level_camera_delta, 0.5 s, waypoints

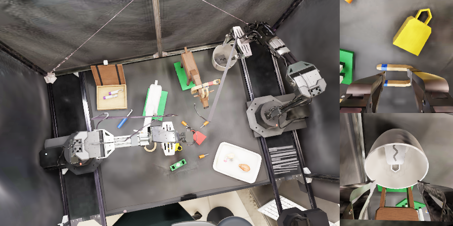R 287 1201 484, -39 91 -15, 36 0 -93, 71. L -23 1263 69, -21 98 -1, 8 1 -100, 33. Camera 1346, 1 99 15, 100 -1 0

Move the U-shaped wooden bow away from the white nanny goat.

R500500500500500500501 L451534448497504526501
